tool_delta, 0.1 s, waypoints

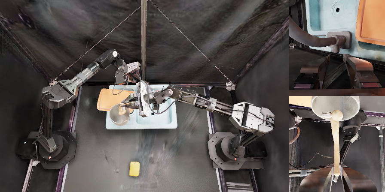R -85 725 315, -88 46 -8, 11 4 -99, 8. L -26 873 531, 56 82 -16, -83 56 -2, 28. Camera 1055, 1 90 44, 100 -1 0

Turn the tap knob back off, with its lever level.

R491504499499498498492 L501496495501499499499
